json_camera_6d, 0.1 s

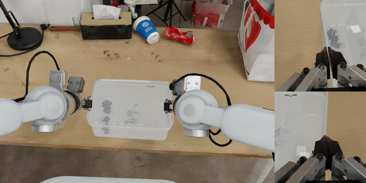R 119 49 952, -5 4 100, 100 4 5, 3. L -161 40 966, 18 4 98, 98 2 -18, 3. Camera 865, 1 -66 -75
{"right": {"position": [0.119, 0.049, 0.952], "rotation": [0.035, -0.998, 0.045, 0.998, 0.037, 0.050], "gripper": 0.003}, "left": {"position": [-0.161, 0.040, 0.966], "rotation": [0.026, -0.999, 0.039, 0.984, 0.018, -0.176], "gripper": 0.003}}

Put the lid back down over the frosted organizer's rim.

{"right": {"position": [0.120, 0.056, 0.954], "rotation": [0.040, -0.999, 0.036, 0.998, 0.042, 0.056], "gripper": 0.000}, "left": {"position": [-0.157, 0.048, 0.968], "rotation": [0.037, -0.999, 0.040, 0.984, 0.030, -0.175], "gripper": 0.000}}
